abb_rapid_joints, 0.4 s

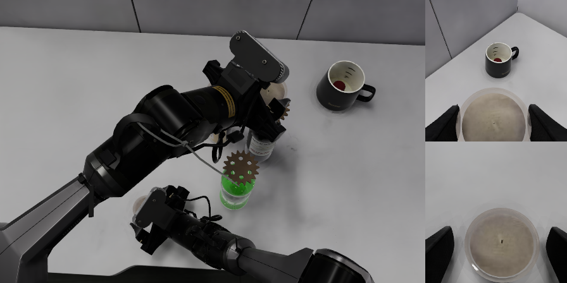R joints 63 127 -63 0 -17 -2, 236 150 25, 34 68 -65, 89 -45 0, 77. L joints -46 104 -104 0 43 1, 378 -65 328, 54 -56 -63, -72 -70 1, 56. Camera 96 -1 865, 34 2 -94, 7 -100 0
T_ROB_R: MoveAbsJ [63.2,127.4,-63.0,0.0,-17.0,-2.2], vmax, fine, tool0;
T_ROB_R: g_MoveTo 76.8;
T_ROB_L: MoveAbsJ [-46.2,104.3,-104.2,0.2,43.0,0.7], vmax, fine, tool0;
T_ROB_L: g_MoveTo 55.9;

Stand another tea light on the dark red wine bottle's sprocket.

T_ROB_R: MoveAbsJ [63.2,127.5,-63.1,0.0,-17.2,-2.1], vmax, fine, tool0;
T_ROB_R: g_MoveTo 78.2;
T_ROB_L: MoveAbsJ [-46.2,109.3,-100.7,0.6,34.8,0.2], vmax, fine, tool0;
T_ROB_L: g_MoveTo 14.9;
